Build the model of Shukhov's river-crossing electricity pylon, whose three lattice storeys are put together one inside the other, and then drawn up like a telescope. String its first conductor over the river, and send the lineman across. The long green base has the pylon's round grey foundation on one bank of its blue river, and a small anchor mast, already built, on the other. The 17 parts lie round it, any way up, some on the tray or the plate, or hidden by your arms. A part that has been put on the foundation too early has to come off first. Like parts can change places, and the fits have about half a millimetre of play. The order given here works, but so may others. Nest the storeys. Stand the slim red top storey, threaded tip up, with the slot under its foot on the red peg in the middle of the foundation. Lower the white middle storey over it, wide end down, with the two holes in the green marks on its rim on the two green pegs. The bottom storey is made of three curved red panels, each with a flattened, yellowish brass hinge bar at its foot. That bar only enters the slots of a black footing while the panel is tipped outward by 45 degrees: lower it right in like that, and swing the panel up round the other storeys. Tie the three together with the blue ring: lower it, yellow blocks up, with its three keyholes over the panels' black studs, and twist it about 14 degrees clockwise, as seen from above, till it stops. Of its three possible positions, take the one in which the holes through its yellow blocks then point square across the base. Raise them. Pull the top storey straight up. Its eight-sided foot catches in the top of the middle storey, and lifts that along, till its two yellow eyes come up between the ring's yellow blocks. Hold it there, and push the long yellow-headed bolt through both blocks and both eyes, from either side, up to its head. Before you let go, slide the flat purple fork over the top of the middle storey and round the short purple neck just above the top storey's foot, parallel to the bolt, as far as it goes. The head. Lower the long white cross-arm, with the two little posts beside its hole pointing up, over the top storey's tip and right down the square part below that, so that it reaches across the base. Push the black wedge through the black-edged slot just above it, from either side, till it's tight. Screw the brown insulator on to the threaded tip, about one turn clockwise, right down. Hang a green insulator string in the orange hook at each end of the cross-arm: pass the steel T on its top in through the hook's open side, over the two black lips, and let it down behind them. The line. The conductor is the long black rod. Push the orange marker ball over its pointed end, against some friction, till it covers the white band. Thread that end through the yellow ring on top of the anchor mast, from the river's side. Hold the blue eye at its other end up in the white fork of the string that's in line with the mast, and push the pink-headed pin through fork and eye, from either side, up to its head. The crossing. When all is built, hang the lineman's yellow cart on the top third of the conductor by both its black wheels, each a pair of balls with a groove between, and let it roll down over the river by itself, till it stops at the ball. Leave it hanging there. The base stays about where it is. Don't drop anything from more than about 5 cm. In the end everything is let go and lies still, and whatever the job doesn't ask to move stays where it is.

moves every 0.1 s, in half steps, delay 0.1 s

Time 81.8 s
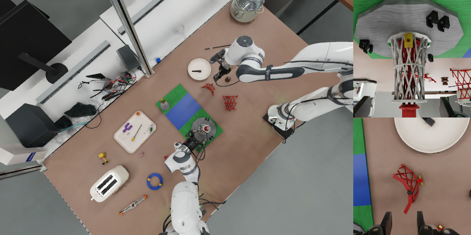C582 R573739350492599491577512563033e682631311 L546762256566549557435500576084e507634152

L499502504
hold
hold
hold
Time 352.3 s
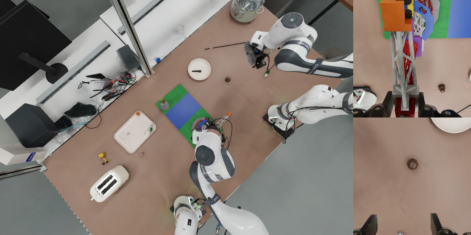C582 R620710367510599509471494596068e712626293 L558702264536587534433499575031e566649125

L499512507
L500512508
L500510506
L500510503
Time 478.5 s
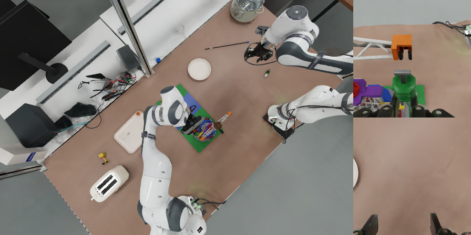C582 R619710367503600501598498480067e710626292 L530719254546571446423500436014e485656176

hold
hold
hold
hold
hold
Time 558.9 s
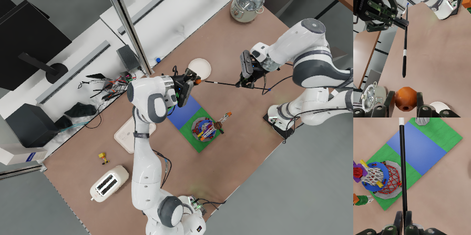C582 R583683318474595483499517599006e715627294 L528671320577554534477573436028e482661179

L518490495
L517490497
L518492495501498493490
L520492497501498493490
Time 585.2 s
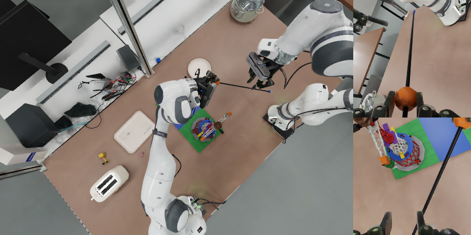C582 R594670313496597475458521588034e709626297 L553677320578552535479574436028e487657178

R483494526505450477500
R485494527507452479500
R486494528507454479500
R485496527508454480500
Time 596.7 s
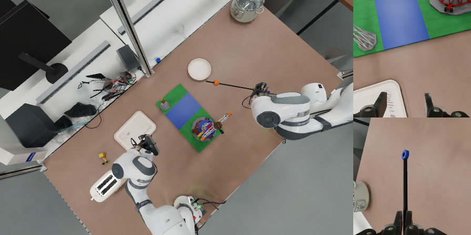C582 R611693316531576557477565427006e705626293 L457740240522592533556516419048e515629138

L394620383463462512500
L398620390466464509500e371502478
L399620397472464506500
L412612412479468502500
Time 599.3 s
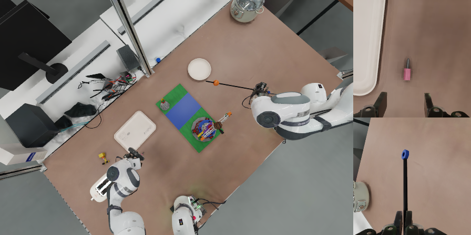C582 R611693316531576557477565427006e705626293 L427772209505600507582500443048e479634131

L513562524475512520500
L517570534478512514500
L512562528482510510500
L499554516487506504500
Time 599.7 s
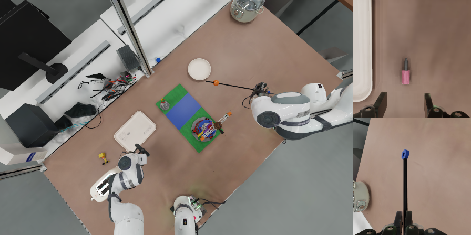C582 R611693316531576557477565427006e705626293 L429780211493600495578502437048e474637135

L489544503493502502500
L483534497
L484524496
L489518500
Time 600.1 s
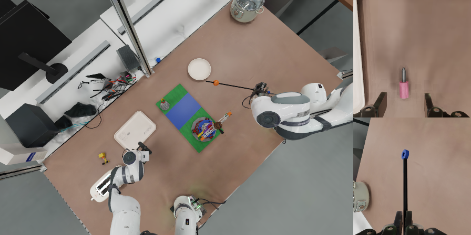C582 R611693316531576557477565427006e705626293 L429788212492599492577501436048e468642138

L493514504
L494514506
L494508509
L494510509
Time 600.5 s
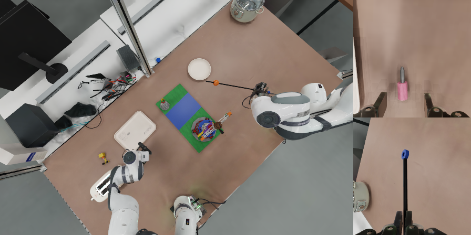C582 R611693316531576557477565427006e705626293 L428791211492599490577500436048e465644139

L493512510
L494510509
L494506509
L496500510
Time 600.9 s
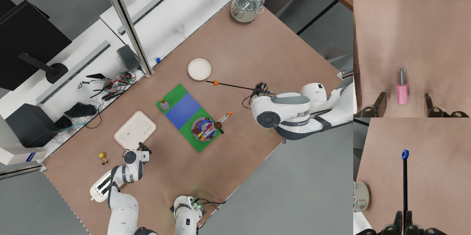C582 R611693316531576557477565427006e705626293 L428793211493599490577500436048e464645139

L493496510
L493494510
L494494509
L496496507
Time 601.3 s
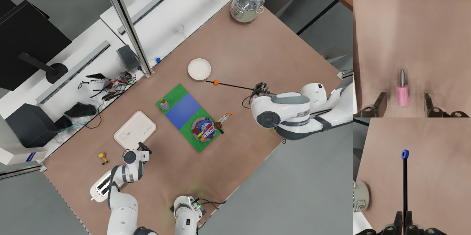C582 R611693316531576557477565427006e705626293 L428793211492599491577500436048e464645140

L499498504
hold
hold
hold
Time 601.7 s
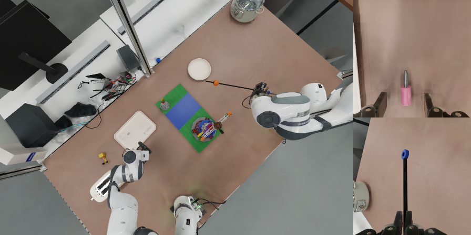C582 R611693316531576557477565427006e705626293 L428792212492599491577500436048e464645140

hold
L500500500500500500460
L500500500500500500460
L500500500500500500460
L500500500500500500468
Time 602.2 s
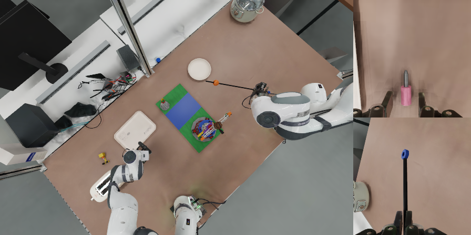C582 R611693316531576557477565427006e705626293 L428792212492599491577501436025e464645140

L500500500500500500482
L500500500500500500488
L500500500500500500488
L500500500500500500488
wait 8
R475508506492506500495 L500474500
R449514509480510500495 L500448500
R411524514466518501495 L509422506499504507490
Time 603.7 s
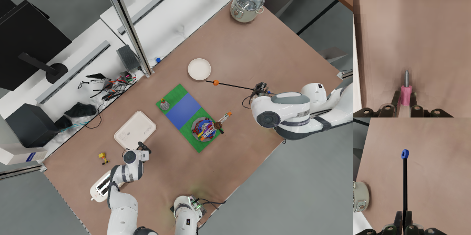C582 R611693316531576557477564427006e704626293 L427792213492599492577501436012e464645140

R373534516450524499495 L516398504496506513490
R345540516442526497495 L531388508493514527490
R328544520439526497495 L548386508489520540490
R321548515438524495495 L571380516494528555490
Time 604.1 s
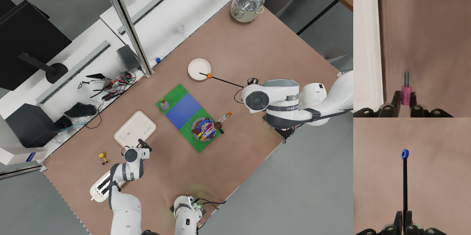C582 R597697319536587535466547419006e690628296 L429780220484599495573509432012e474639140

R322548511438524498495 L581374523495532568490
R330548500436524500495 L587364531504536576490
R336548494435524504495 L584358534511540578490
R346550484435524509495 L578358534518542573490
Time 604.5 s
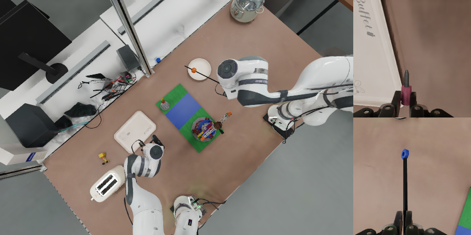C582 R578703320537592508455526414006e670635302 L441766230457590502557528423012e491633140

R351552478435524512495 L574360533525544569490
R361554471438524515495 L568362533529548562490
R368556467438524518495 L568362533533548557490
R372560457441526521495e437578570 L568364536535550550490e676518422
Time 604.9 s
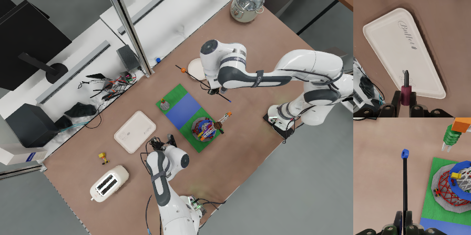C582 R558712316530591472441495419006e653647311 L457745243435569533519557420012e518629133

R369562448441530524495e453570569 L570364537536550546490e653526426
R372560434447532523494 L571366541537552539490
R376556424448534522495 L573366546537554531490
R390552418458532518495 L566376544533550524490
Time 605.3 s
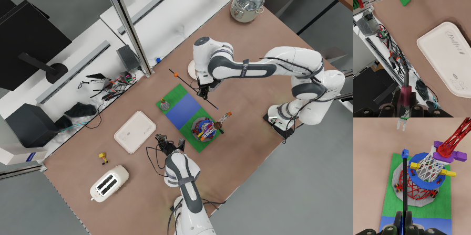C582 R541720307514584447434468432006e648654318 L470727252439546564484572433012e533630125

R401550412465530516495 L562382546529544517490
R415546409472528512495 L549404539523536511490
R422542411475526509495e486520506 L539424532517528508490
R432540412480522506495e482526505 L520450517511516505490
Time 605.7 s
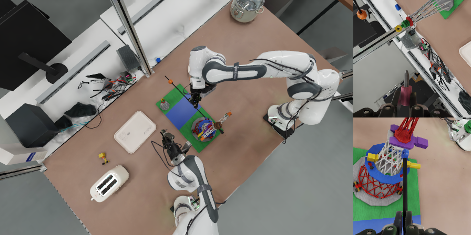C582 R529727294501577436430455445006e645657318 L479712259453533582466579449012e535630119

R435538412483518503495 L507472507507508504490
R445534419484516502495 L497484503
R451532427486514500495 L493490502
R468524430487512499495 L492490500
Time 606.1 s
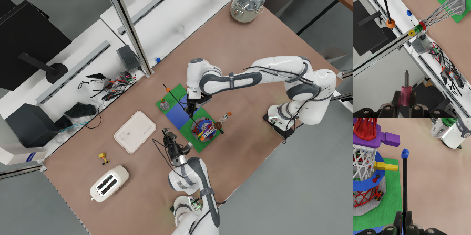C582 R523731280497574433428452450006e643659316 L481710260456531584464580452012e533630117

R482518427489510497495 L492490500
R496510435489508497495 L494490500
R506506442489508497495 L497492500
R512502453489508497495 L500496500
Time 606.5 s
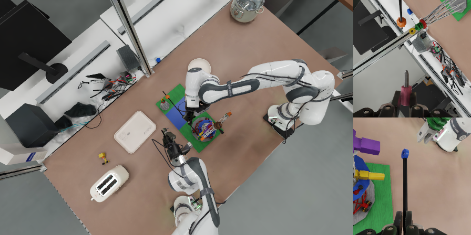C582 R522733270497573431427451452006e642660314 L480709260456530584464580452012e533630117

R516498460491508497495
R511496477493508499495
R505496489494508500494
R500498500494508500494
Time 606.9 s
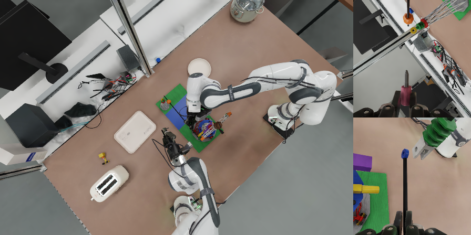C582 R525733263498572430427451452006e643658313 L480709261456530585463580453012e533630117

R496498504493508499495e504498513
R492500506493508499495
R490500507493510499495
R492502509494508500495
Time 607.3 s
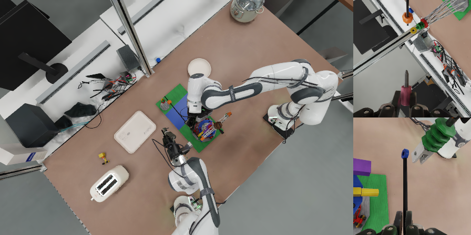C582 R525733263497571430426451453006e644657313 L480709261456530585463580453012e533630117

R494502506494506500494
hold
hold
R499498496
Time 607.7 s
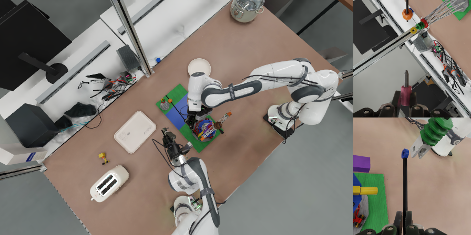C582 R524733264495570428425450457006e644657314 L480709261456530585463580453012e533630117

R499498496
hold
hold
hold
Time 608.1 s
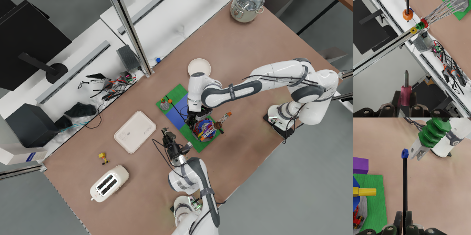C582 R524733263495569428425450457006e644657314 L480709260456530584463580452012e533630117

hold
R504500496501498499494
R507496490
R511494486501496499494
R515494481
R515494484
R517496486503496497495
R520494486503496497495
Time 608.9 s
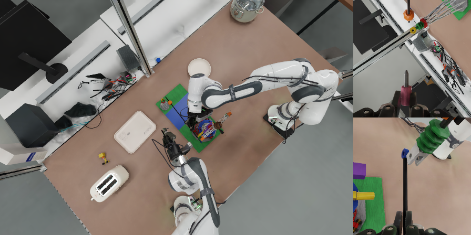C582 R525732261496569428425450456006e644656313 L480709260455530584463580452012e534630117

R518494487503496497494
R517492488503494497495
R515492490504492499495
R513494493504490499495
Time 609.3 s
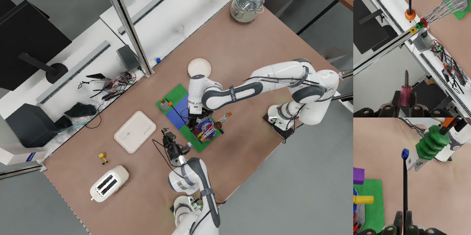C582 R526732259497569428426450456006e644656313 L480709260455530584463580453012e534630116

R510496496504490499495
R506496497504488499495
R501496501504488501495
R497496503504488501495
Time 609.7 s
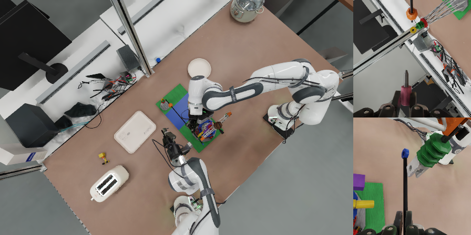C582 R527731258499569427426450454006e644656313 L480709260455530584463580453012e534630116

R494500503506488503495
R494504506506488503495
R494508506506488503495e483524509
R494510506504490501495e483524509
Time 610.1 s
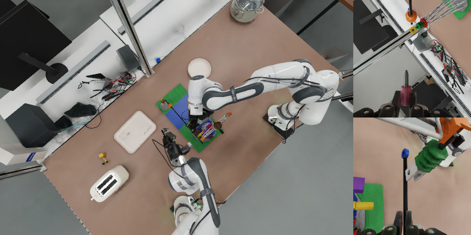C582 R527730257500569428428450452006e644657313 L480709260455530584463580453012e534630116

R493508504504492501495
R490504507
R490500507
R493496504
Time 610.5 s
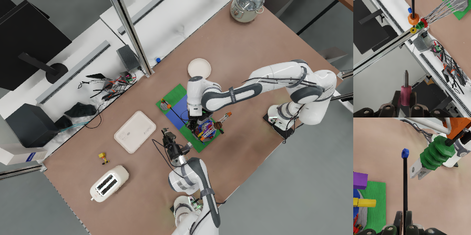C582 R527732258502570429430450449006e643658313 L480709260455530584463580453012e534630116

R499494501
R501496499
R504498499
R504500499
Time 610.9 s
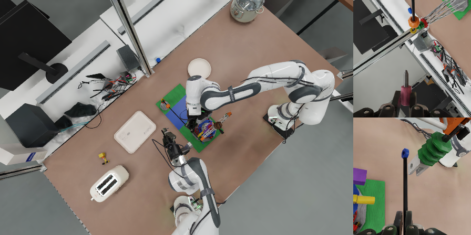C582 R526731258502570429430450449006e642659314 L480709260455530584463580453012e534630116

R504500499
R504500501
R504500501
R504500501
R504500501
R504500501
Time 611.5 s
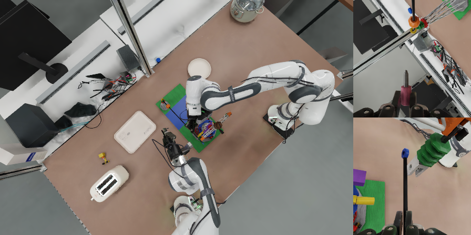C582 R526731258502570429430450449006e642659314 L480709260455530584463580453012e534630116

R504500501
R504500501
R504500501
R504500501
R504500501
R504500501
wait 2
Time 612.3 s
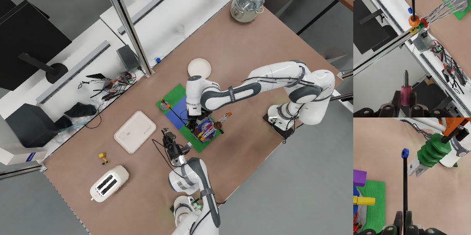C582 R526731258502570429430450449006e642659314 L480709260455530584463580453012e534630116

hold
hold
hold
hold
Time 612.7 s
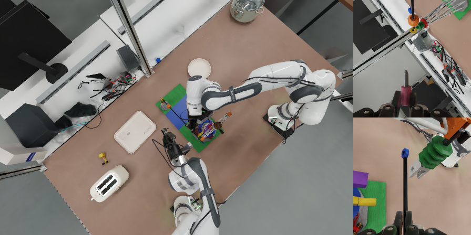C582 R527731258502570429430451449006e643659314 L480709260455530584463580453012e534630116

R497502500
R496502501
R494502503
R493502504
R492502506
R490502507
R487502507
R487502507
R485502507
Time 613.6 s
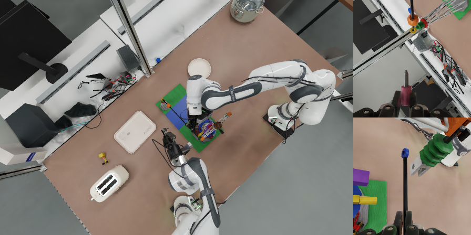C582 R526731259502570429429451449006e643658314 L480709260455530584463580453012e534630116

R485502507
R482502507
R480502509
R479502507
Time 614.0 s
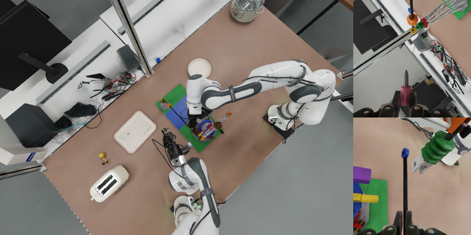C582 R526732260502571429429451449006e643659314 L480709260455530584463580453012e534630116

R480502506
R482502505
R482502505
R482502505
R482502505
R480500503
R479500505
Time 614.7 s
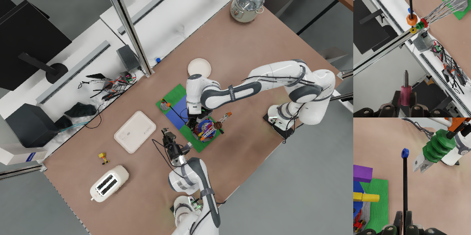C582 R526732260503570429429451449006e642660314 L480709260455530584463580453012e534630116

R479498505
R482496507
R500500500500500500495
R500500500
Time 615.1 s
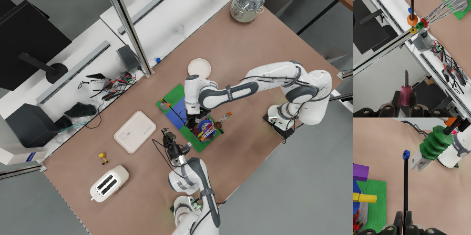C582 R525733259504569428430451449006e640662314 L480709260455530584463580453012e534630116

hold
hold
R501496501
R501494501
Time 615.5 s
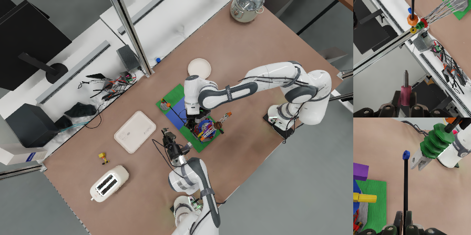C582 R525733259504569428429451449006e640662314 L480709260455530584463580453012e534630116

R501494501
R501494499
R501492496
R501490496
R501488493
R503490491
R504490493
R504492493
R506492494
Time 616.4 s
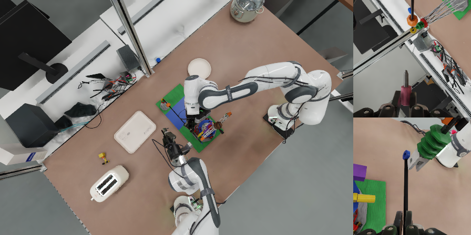C582 R525732259504569428429451449006e640662314 L480709260455530584463580453012e534630116

R506494494
R506494494
R506494494
R506494494
R506496494
R507498496
R506502497
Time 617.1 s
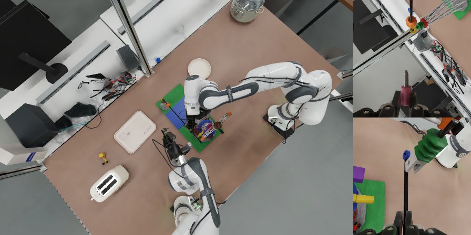C582 R525731258504569428430451449006e640662314 L480709260455530584463580453012e534630116

R506504500
R506506500
R504504501
R504504501
hold
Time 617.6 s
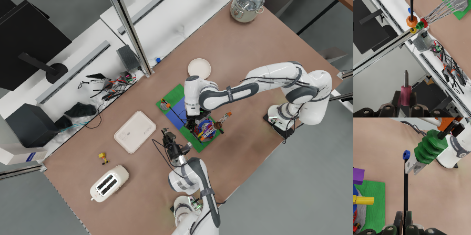C582 R525732258504570428429451449006e640662313 L480709260455530584463580453012e534630116

hold
hold
hold
hold
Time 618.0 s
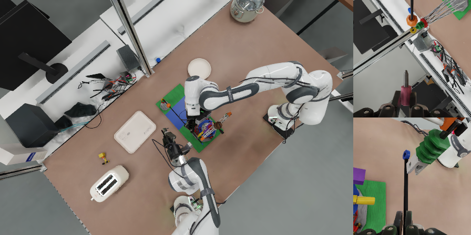C582 R525732258504570429429451448006e641661313 L480709260455530584463580453012e534630116

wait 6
R499498496497498500495
R497498494497496500495
R497498494
R497498494
R497498494
R497498494
R496498496
R494498497
R493500499
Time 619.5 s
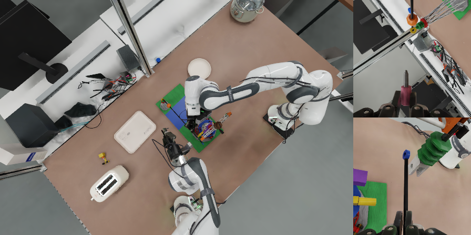C582 R526731258505570428429452448006e641661314 L480709260455530584463580453012e534630116

R492502500
R493504499
R496504499
R497502497
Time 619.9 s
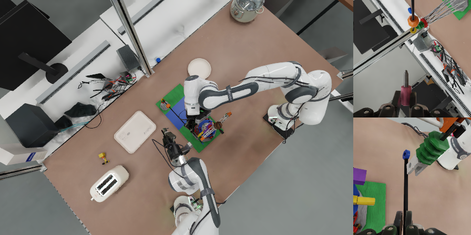C582 R525732258505569428430451448006e640662314 L480709260455530584463580453012e534630116

hold
hold
hold
hold
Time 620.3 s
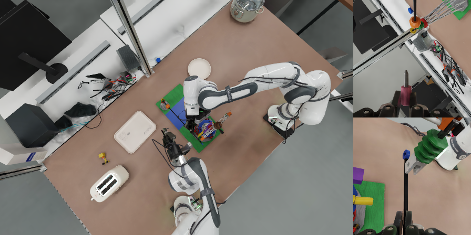C582 R525732257505569427430450448006e640663314 L480709260455530584463580453012e534630116

R503500503
R503500503
R503500503
R503500503
R503500503
R503500503
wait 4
R504498504
R504496507
R506496508
R509494511
R507496510
R507498507
